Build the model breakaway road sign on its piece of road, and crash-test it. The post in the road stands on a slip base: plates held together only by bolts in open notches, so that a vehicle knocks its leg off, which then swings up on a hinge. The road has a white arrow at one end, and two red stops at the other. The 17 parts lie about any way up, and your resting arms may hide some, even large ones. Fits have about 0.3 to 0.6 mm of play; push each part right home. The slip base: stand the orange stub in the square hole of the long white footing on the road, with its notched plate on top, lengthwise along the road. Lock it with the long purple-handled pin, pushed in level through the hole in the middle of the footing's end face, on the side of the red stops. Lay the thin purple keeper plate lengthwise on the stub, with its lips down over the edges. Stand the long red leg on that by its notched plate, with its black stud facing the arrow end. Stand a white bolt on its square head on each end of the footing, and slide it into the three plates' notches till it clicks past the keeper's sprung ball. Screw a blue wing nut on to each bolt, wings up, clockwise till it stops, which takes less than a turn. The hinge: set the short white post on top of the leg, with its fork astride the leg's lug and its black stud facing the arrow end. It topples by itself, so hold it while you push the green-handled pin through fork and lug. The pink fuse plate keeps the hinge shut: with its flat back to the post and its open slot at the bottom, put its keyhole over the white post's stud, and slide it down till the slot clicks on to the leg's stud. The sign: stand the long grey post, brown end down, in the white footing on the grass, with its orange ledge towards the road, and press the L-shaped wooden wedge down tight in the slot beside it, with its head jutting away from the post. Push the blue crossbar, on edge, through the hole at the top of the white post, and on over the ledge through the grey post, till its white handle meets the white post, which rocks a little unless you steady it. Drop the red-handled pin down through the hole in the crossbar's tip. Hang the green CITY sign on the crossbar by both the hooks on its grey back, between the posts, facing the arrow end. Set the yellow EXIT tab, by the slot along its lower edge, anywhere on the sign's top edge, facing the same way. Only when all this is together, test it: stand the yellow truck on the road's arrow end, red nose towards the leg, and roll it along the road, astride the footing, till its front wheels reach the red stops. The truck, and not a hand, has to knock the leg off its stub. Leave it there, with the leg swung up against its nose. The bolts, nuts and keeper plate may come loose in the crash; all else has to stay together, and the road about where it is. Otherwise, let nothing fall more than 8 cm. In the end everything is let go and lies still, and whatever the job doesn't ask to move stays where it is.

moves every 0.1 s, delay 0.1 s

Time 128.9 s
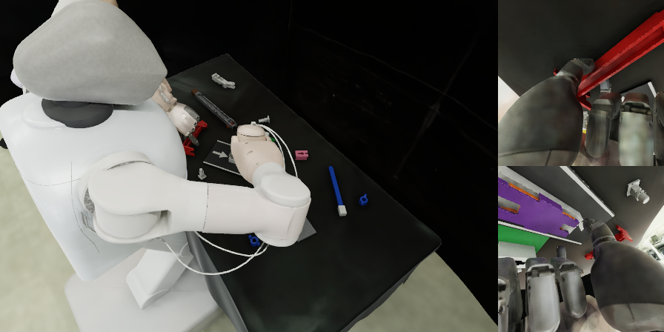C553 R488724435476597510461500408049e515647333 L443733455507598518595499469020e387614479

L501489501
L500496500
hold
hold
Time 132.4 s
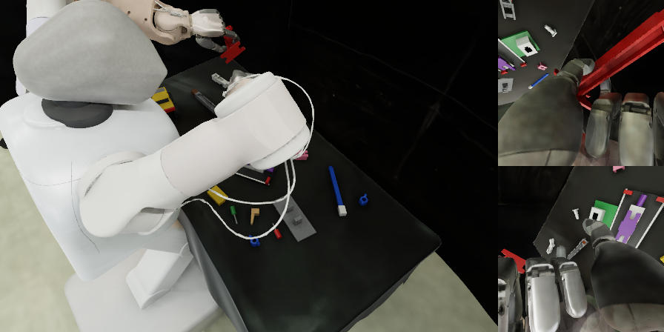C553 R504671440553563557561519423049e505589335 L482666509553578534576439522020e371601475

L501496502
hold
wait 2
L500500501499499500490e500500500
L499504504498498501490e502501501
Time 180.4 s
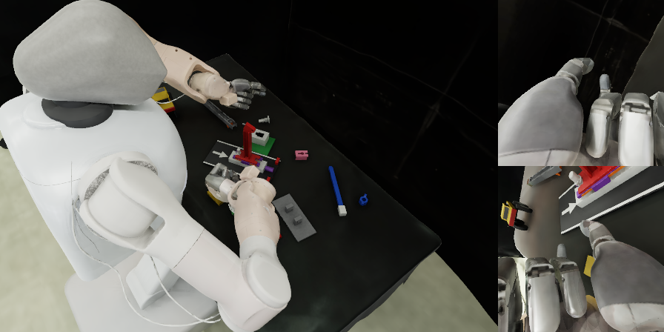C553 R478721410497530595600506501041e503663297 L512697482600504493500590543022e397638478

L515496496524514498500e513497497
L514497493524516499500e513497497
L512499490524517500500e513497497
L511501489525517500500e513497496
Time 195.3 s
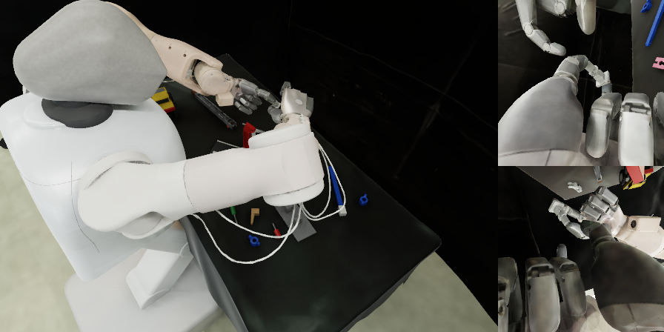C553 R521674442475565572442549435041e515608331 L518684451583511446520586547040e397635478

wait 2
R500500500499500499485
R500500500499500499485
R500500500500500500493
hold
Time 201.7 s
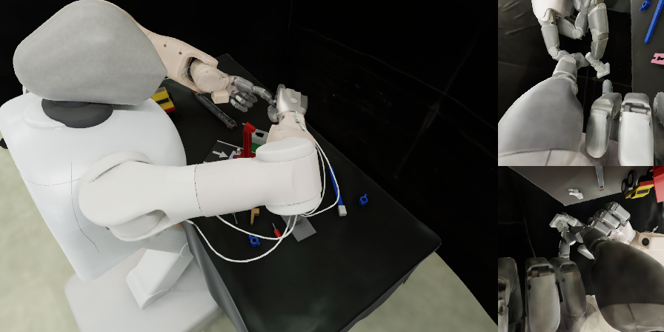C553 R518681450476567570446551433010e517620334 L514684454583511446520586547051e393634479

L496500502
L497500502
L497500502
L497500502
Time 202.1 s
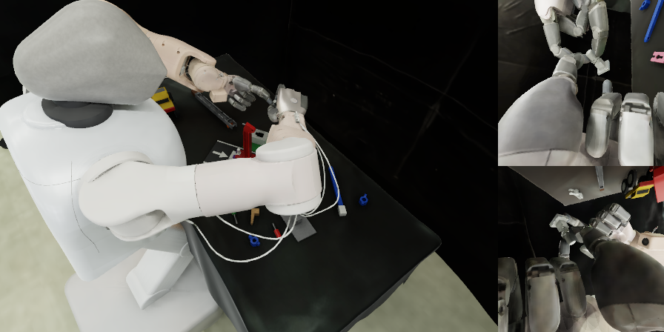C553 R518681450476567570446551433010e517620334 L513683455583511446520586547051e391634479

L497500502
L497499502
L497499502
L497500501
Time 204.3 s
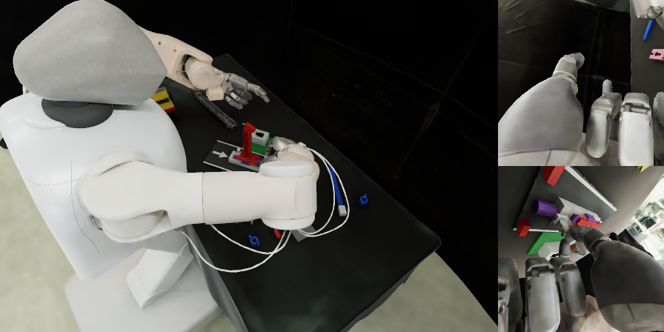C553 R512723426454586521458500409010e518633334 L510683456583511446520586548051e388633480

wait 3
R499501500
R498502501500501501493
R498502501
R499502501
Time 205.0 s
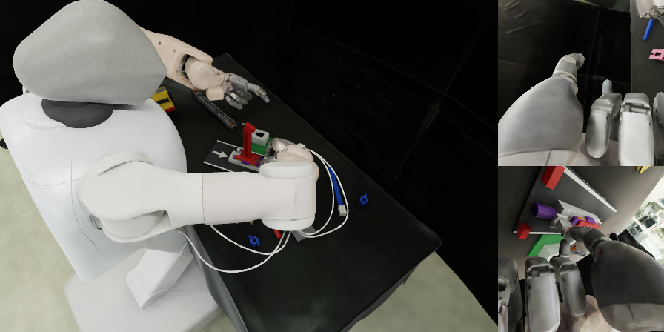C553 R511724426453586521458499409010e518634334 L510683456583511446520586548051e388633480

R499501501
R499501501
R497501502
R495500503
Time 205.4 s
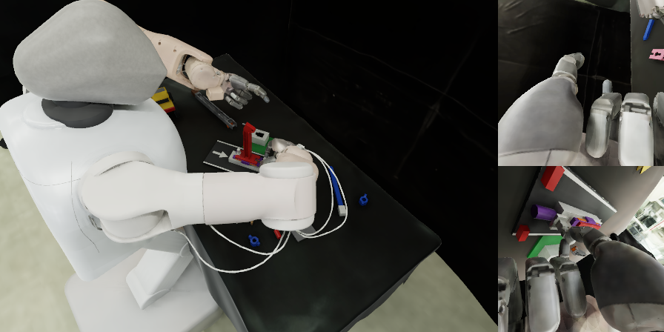C553 R511724426453586521458499409010e518634334 L510683456583511446520586548051e388633480

R494500503
R494500503
R496500502
R496500502
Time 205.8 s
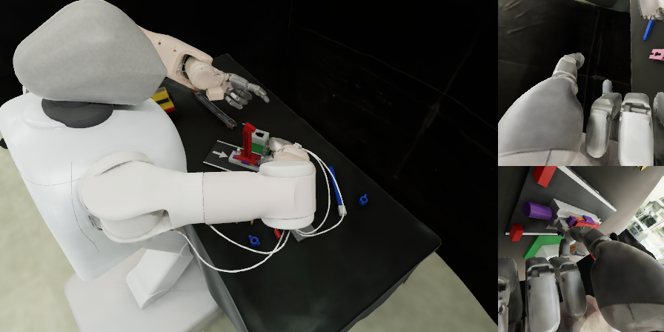C553 R509724427453586521458499409010e518634334 L510683456583511446520586548051e388633480

R496500502
R496500502
R497500502
R497500502
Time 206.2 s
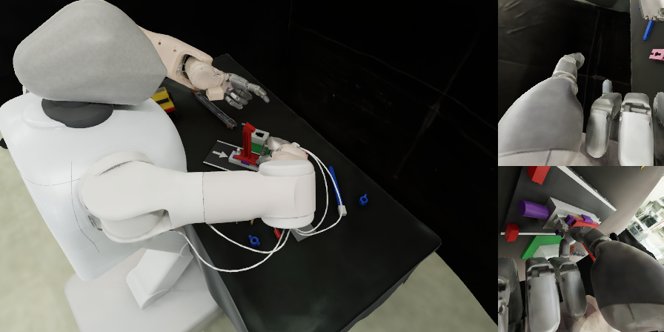C553 R507724428453586521457499409010e518634335 L510683456583511446520586548051e388633480

R496500501
R497500501
R497500501
R497500502
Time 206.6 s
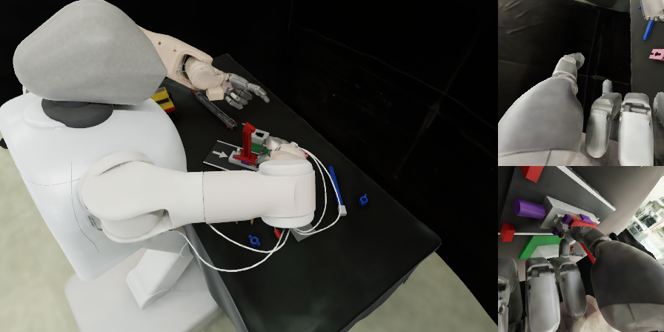C553 R506724428453586521457499410010e517634335 L510683456583511446520586548051e388633480

R497500502
R497500501
R496500501
R497500501
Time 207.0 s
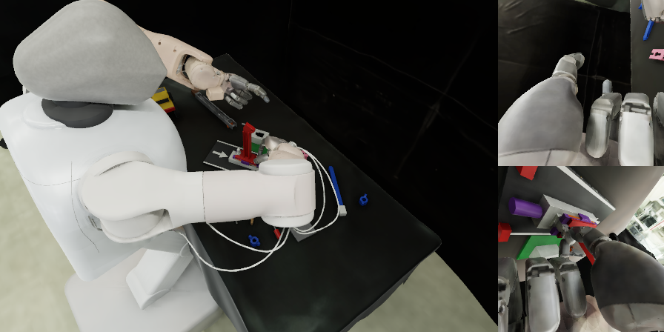C553 R505724428453586521457499410010e517634335 L510683456583511446520586548051e388633480

R497500502
R496500502
R497500501
hold
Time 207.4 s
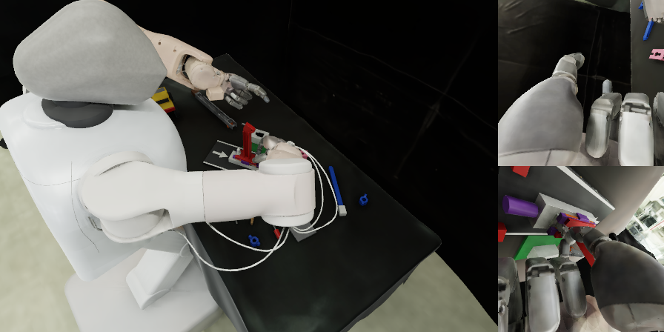C553 R504724429453586521457499410010e517634336 L510683456583511446520586548051e388633480

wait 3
R500500501500500500518
R500500501500500500518
R499500500500500500512
hold
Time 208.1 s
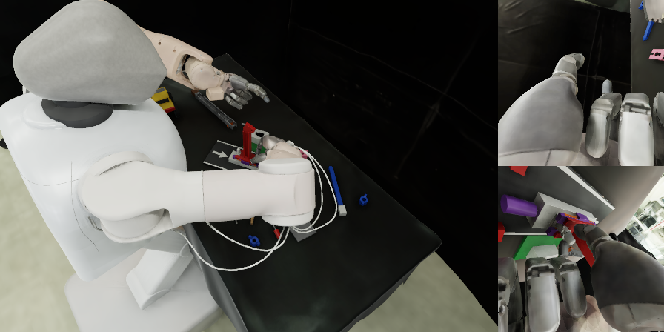C553 R504724429453586521458499409022e517634336 L510683456583511446520586548051e388633480

hold
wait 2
R502499500
R502497499
R503493498
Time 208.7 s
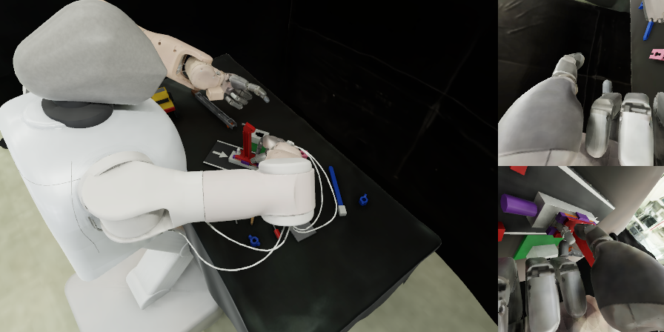C553 R504724429454586521457499410022e517634336 L510683456583511446520586548051e388633480

R504491497
R505489497
R506488497
R504492497
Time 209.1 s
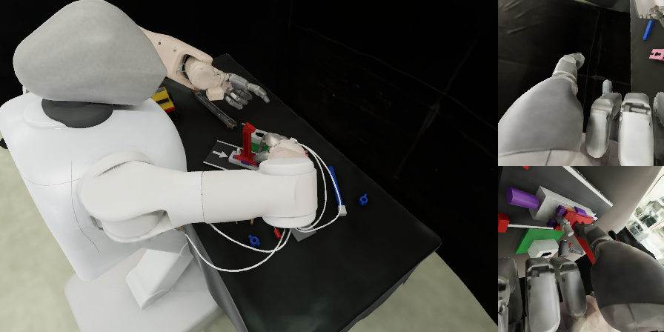C553 R506720428454586521457500410022e518632334 L510683456583511446520586548051e388633480

R501497498
hold
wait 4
R508505495497500495500e500497501
R531516483489499484500e500491502
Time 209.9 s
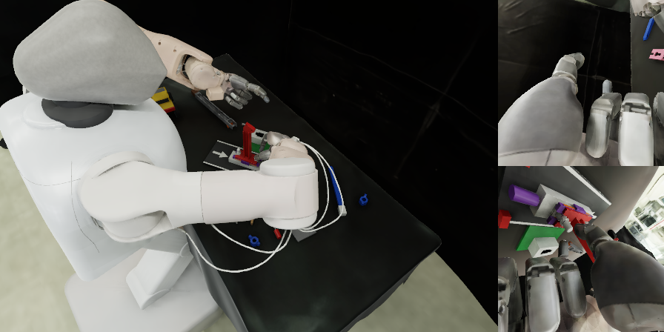C553 R508719427455587520457499409022e518630333 L510683456583511446520586548051e388633480

R559522470482500473500e500486502
R576516463480501467500e499483502
R576506464483501468500e499483502
R553498477489501478500e499489501
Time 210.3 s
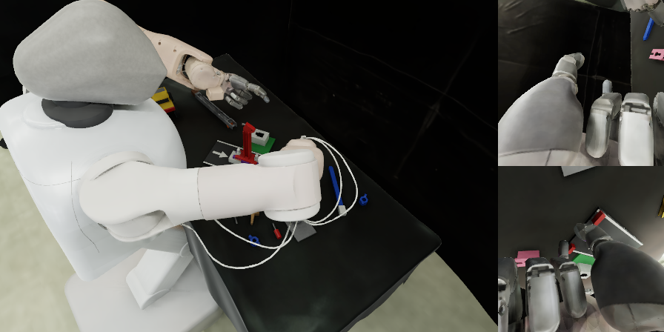C553 R533726414493600496456494411022e518625333 L510683456583511446520586548051e388633480

R521498492496501492500e500496501
R504499499
hold
hold
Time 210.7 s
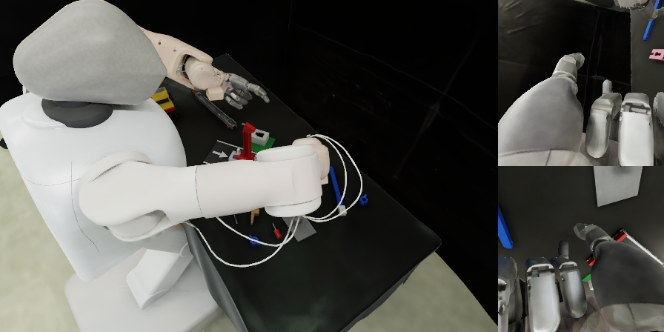C553 R543726410506599490454494411022e517622334 L510683456583511446520586548051e388633480

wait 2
R512504495497500494500e500501504
R544511482491500482500e499503511
R575511470486500469500e498506518
R588500469484498461500e497507521
R578487478486495464500e496507519
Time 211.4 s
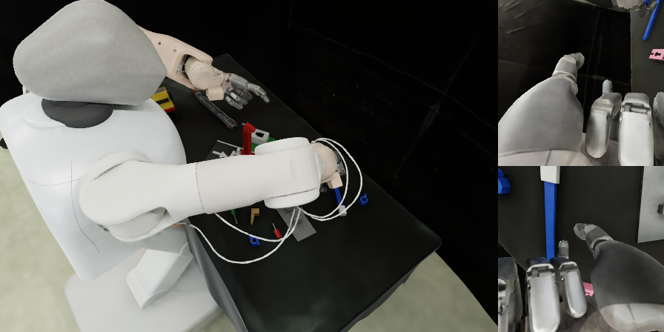C553 R566729401539589475453496412022e517624338 L510683456583511446520586548051e388633480

R549485489492496476500e497504513
R518493497497498491500e499501505
R503499500
hold
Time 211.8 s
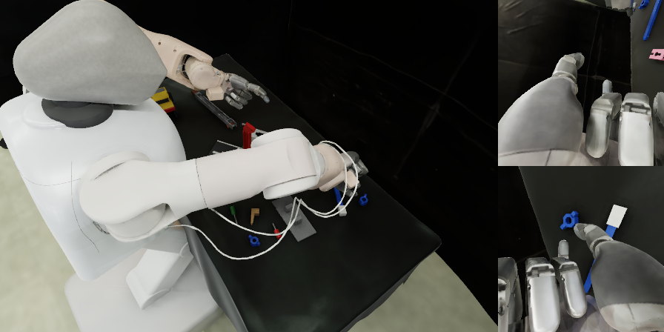C553 R584725396563571469456500410022e516625343 L510683456583511446520586548051e388633480

hold
hold
R504504499500500500532
R508508497500500500532
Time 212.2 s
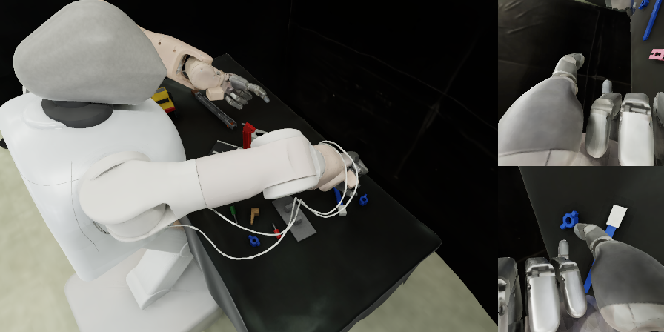C553 R584725396563571469456500410030e516626343 L510683456583511446520586548051e388633480

R508510496500500500515
R507510497
R506509497
R506509497
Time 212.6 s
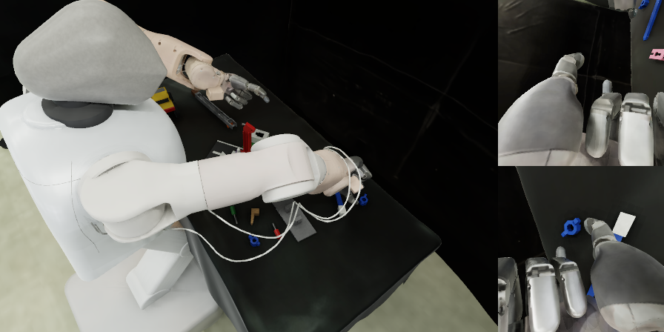C553 R588729394563571469456500410053e516630344 L510683456583511446520586548051e388633480

R507509497
R503505498
R503504498
R505505498
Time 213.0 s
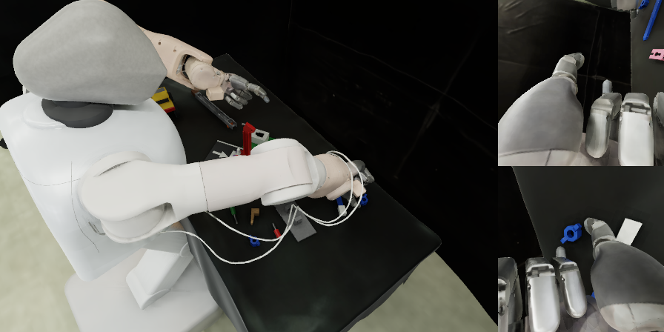C553 R590732393563571469456500410053e515634345 L510683456583511446520586548051e388633480

R504505498
R503505499
R503505499
R502503499
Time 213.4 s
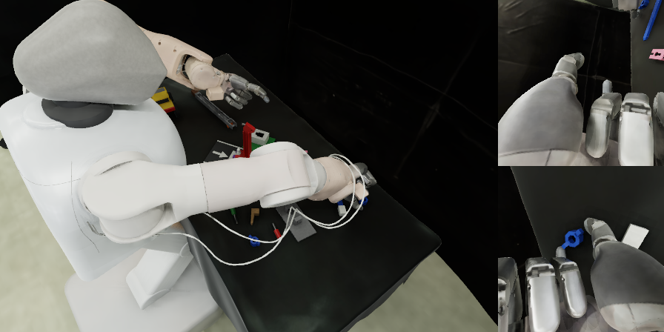C553 R592734392563571469456500410053e515636345 L510683456583511446520586548051e388633480

R501501500500500500482
R500500501500500500482
R499500500500500500493
R500500500
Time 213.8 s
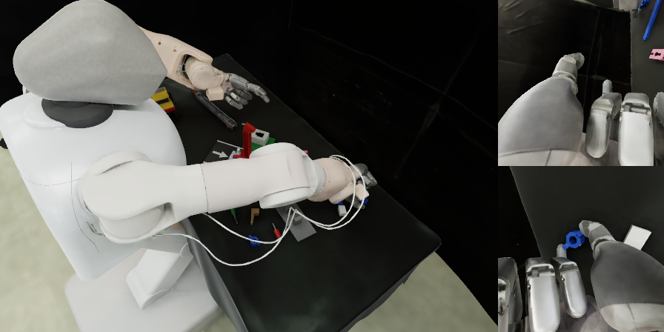C553 R592735392564571469456500410039e515637345 L510683456583511446520586548051e388633480

hold
hold
R499500500500500500487
R500500500500500500487
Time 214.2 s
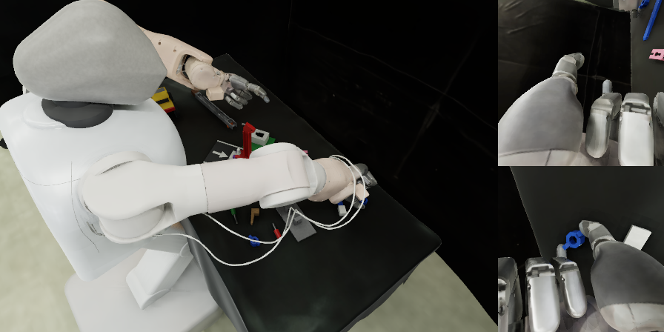C553 R592735392564571469456500410039e515637345 L510683456583511446520586548051e388633480

R501498500500500500487
R500496500
R500491500
R500487499
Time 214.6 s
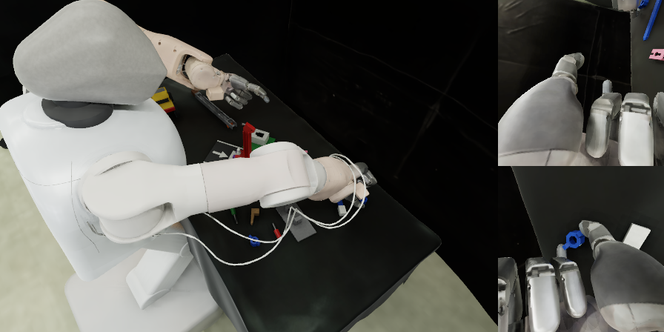C553 R592733392563571469456500410039e515636345 L510683456583511446520586548051e388633480

R500486499
R501490499
R501495500
hold
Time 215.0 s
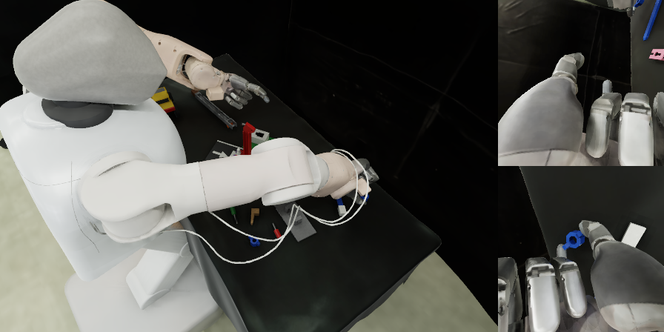C553 R592729392563571469456500410039e516632344 L510683456583511446520586548051e388633480

hold
hold
R499500497499500500490e500498499
R496498490498500501490e502493493
R491495482496499502490e504486485
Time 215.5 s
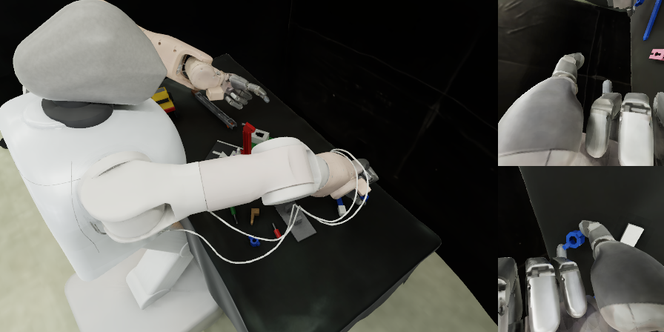C553 R591729391563571469457499410039e516630342 L510683456583511446520586548051e388633480

R486493476496498502490e504480479
R480492475496498502490e503477475
R474489476496498503490e502476471
R469488479497496504490e500477469
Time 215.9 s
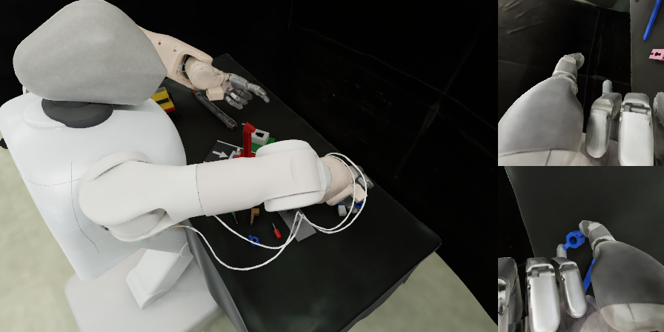C553 R583726381561571466460491409039e517622334 L510683456583511446520586548051e388633480

R467487483499496503490e498479469
R465487489501496502490e497482470
R468488494501495502490e496486474
R476490497501496502490e496490481
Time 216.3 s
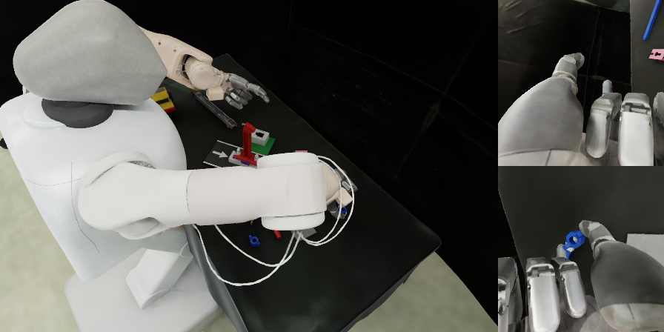C553 R568721375561573469467488407039e517614321 L510683456583511446520586548051e388633480

R485493499e497494488
R495497500e499498495
hold
hold
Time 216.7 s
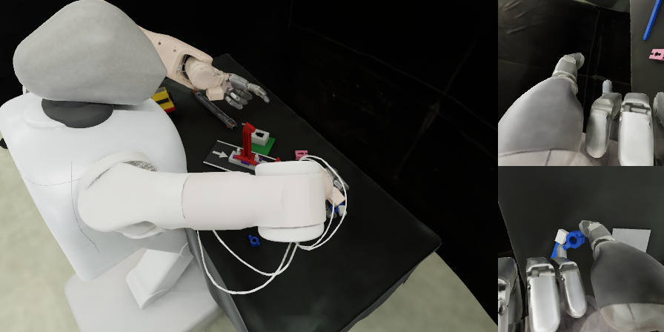C553 R563718375560574471469488406039e516612317 L510683456583511446520586548051e388633480

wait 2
R488495515500494499490e500497505
R456483552498480498490e498487521
R416470585496465497490e495477539
R385464588494455494490e489471549
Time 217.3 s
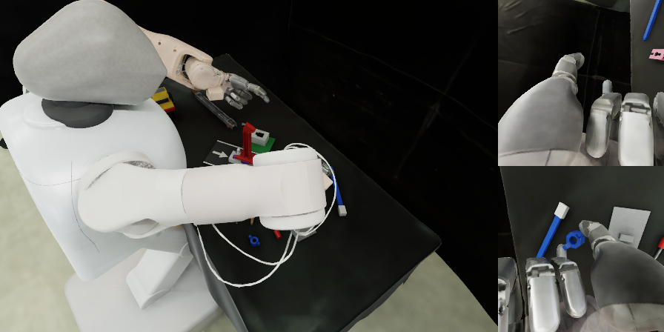C553 R549713390567573483489487401039e515608323 L510683456583511446520586548051e388633480

R374467567494453492490e483470550
R388476538494460492490e482475542
R431487515496475494490e487485526
R474496503499490497490e495495510
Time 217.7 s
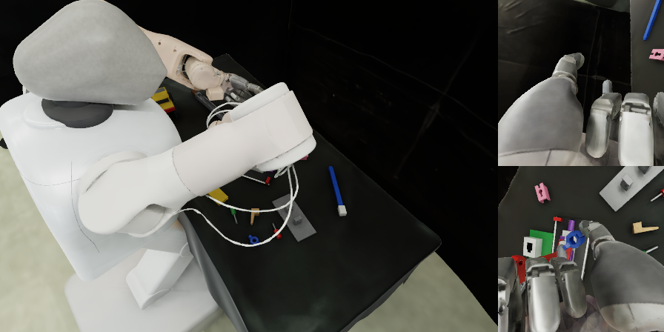C553 R503701414573565521545477414039e509598340 L510683456583511446520586548051e388633480

R495500500
hold
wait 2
R498501503500500501490e502504501
R491505511503501502490e506515505
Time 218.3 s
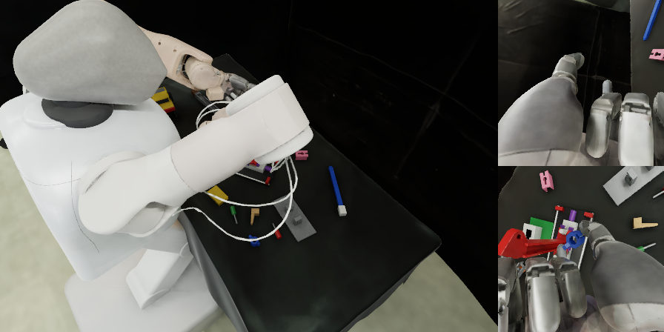C553 R499701415573564525550476417039e509598343 L510683456583511446520586548051e388633480

R483509521506504503490e510529509
R478510527508506505490e512541511
R476511528508508507490e512549510
R479511525508510507490e509553507
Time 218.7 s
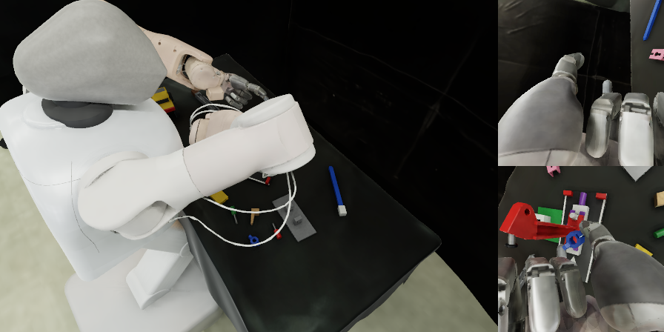C553 R491704424571566526545487412039e512611347 L510683456583511446520586548051e388633480

R483511520508512507490e505554504
R488511514506513507490e502548502
R494510509503511506490e499538500
R497506504501507504490e499522499
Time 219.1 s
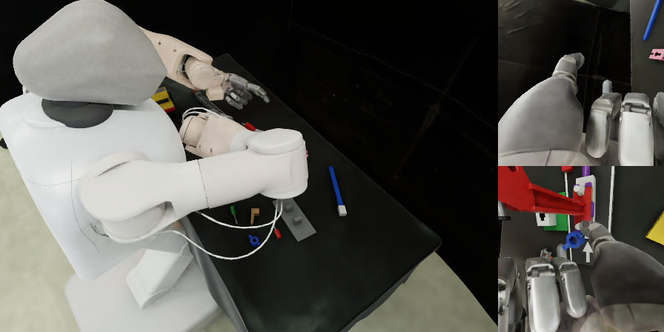C553 R485708433568570521529500404039e514631348 L510683456583511446520586548051e388633480

R499502501500503501490e499508499
hold
hold
hold
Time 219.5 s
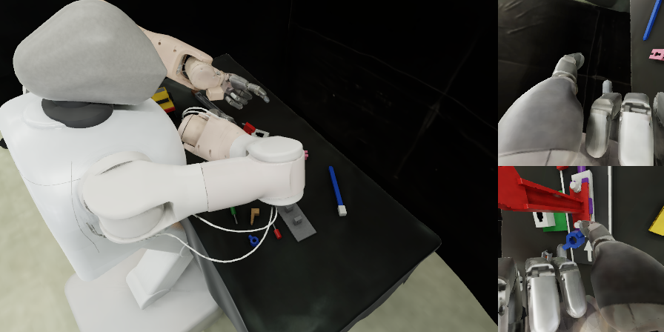C553 R484709433568571518525501403039e514636348 L510683456583511446520586548051e388633480

hold
R506507502e500500500
R517519505e500500501
R519520505e500500501
R509509502e500500500
R501502501
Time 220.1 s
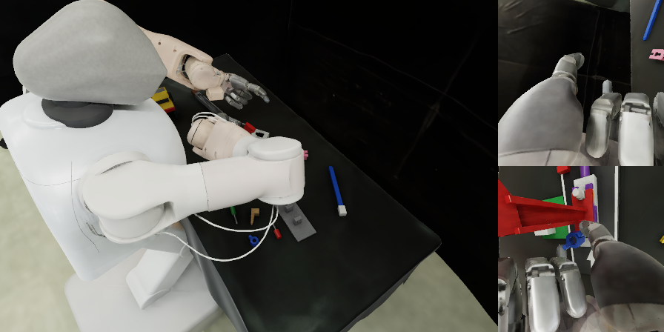C553 R490715435568571518525501403039e514636349 L510683456583511446520586548051e388633480

hold
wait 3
R500502500
R500503500
R500503500
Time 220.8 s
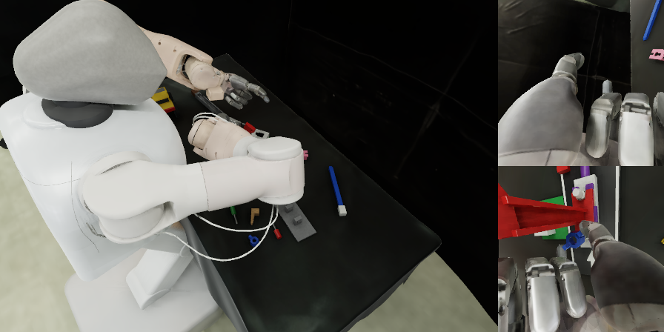C553 R490716435568571518525501403039e514636349 L510683456583511446520586548051e388633480

R500503500501500500490e498487509
Re498486509
hold
R500501500
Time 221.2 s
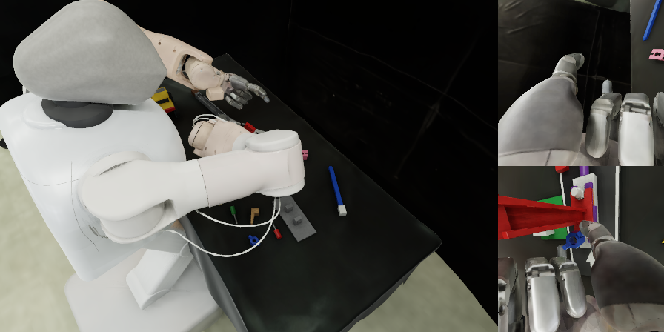C553 R490717435568571519525502403039e513633351 L510683456583511446520586548051e388633480

R500502500
R500502500
R500502500e498493506
R500502500e498492506
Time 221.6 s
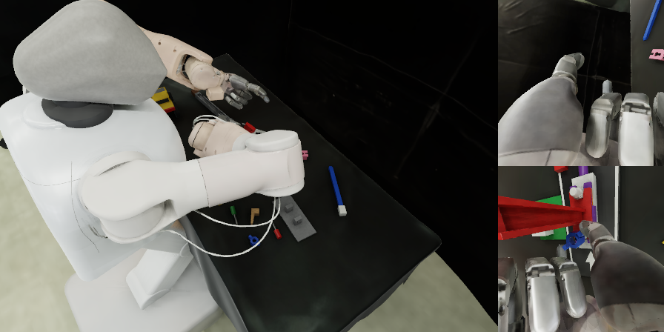C553 R490718435568571519525502403039e513633352 L510683456583511446520586548051e388633480

R500502501
R500503500
R500503500
R500503500
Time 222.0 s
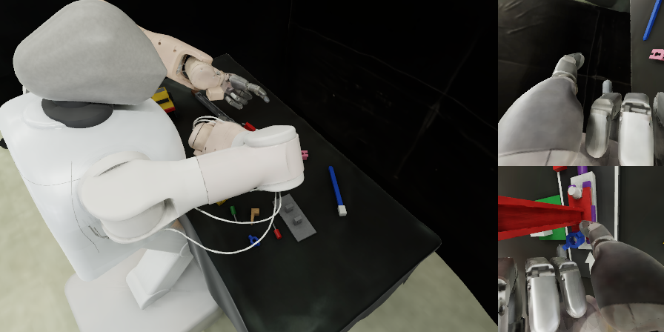C553 R490719435568571519525502403039e512632353 L510683456583511446520586548051e388633480

R500504500
R500504501
R500503501e498497504
Re499496503
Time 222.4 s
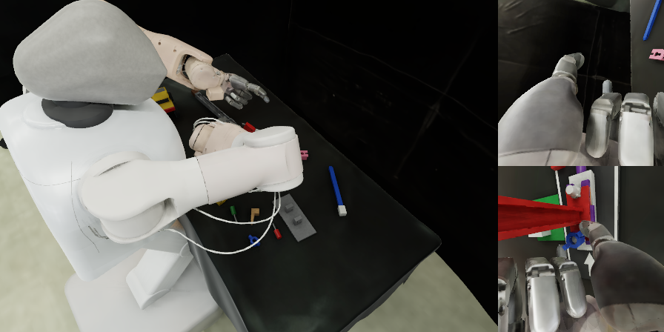C553 R490720435568571519525502403039e512633354 L510683456583511446520586548051e388633480

hold
hold
hold
R501500500500500500518
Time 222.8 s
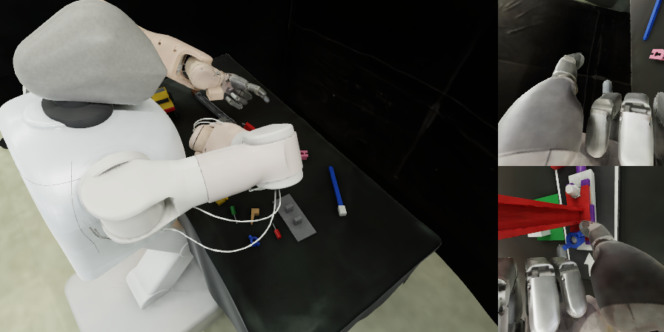C553 R490720435568571519525502403039e512632355 L510683456583511446520586548051e388633480

R501500500500500500518
R500500500500500500512
hold
hold
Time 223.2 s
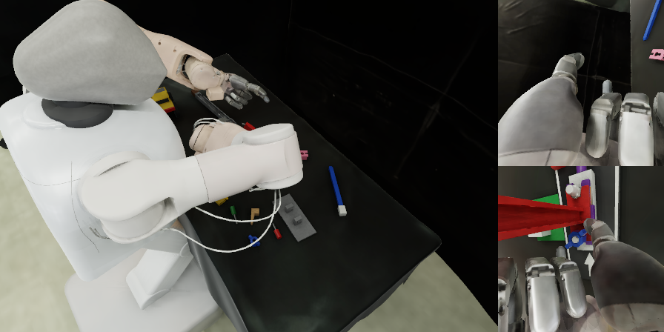C553 R490720435568571519525502403052e512632355 L510683456583511446520586548051e388633480

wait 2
R499499499
R497498499
R495495498
R493492498
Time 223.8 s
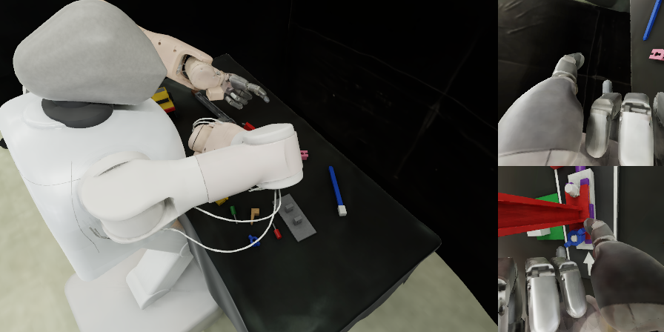C553 R489720435568571519525502403052e512632354 L510683456583511446520586548051e388633480

R492490498
R491490497
R494493498
R499497499
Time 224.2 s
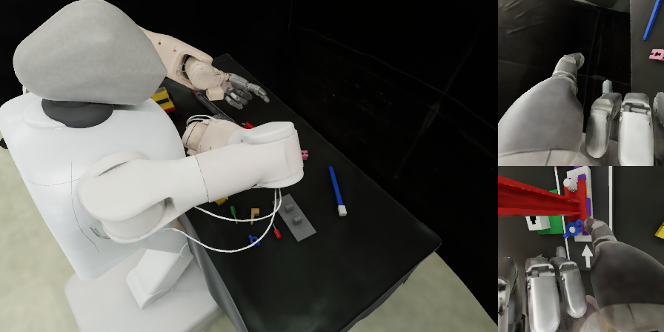C553 R486716434568571519525502403052e512631354 L510683456583511446520586548051e388633480

hold
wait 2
R497502499501501504500e502504495
R489506496502504514500e506515483
R481509492504507526500e510528467
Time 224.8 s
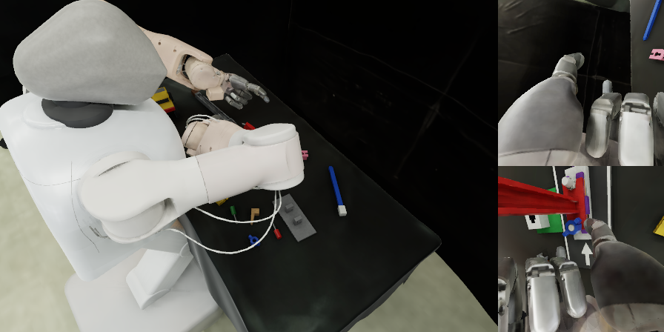C553 R484716433564575519523504403052e513633351 L510683456583511446520586548051e388633480

R481508489506510535500e510536451
R488502487508512537500e505537441
R500497484511514535500e499534435
R512493482512514529500e494526436
